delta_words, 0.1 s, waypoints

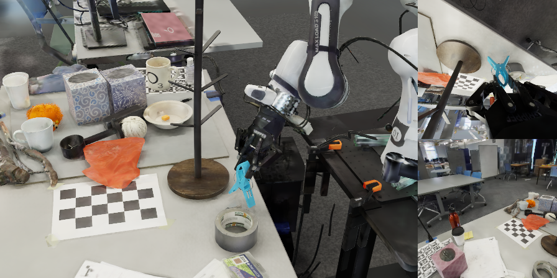R 88 788 1054, -44 84 -33, 64 3 -77, 33. Camera 898, 0 55 83, 100 0 0

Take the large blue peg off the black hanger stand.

R left 8 down 5 near 5 cw 1 close 33
